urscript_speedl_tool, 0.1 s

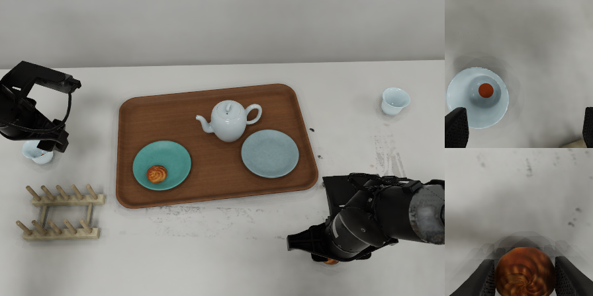R 171 648 227, -1 99 13, 100 0 4, 39. L -332 573 410, 7 97 23, 93 2 -36, 75. Camera 672, -1 83 56, 100 2 0

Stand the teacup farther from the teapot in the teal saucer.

speedl(in_tool([0.003, -0.001, -0.019, 0.03, -0.03, 0.02]), a=5) # right
rq_move(169) # right
speedl(in_tool([-0.007, -0.033, -0.003, 0.00, 0.00, 0.00]), a=5) # left
rq_move(60) # left
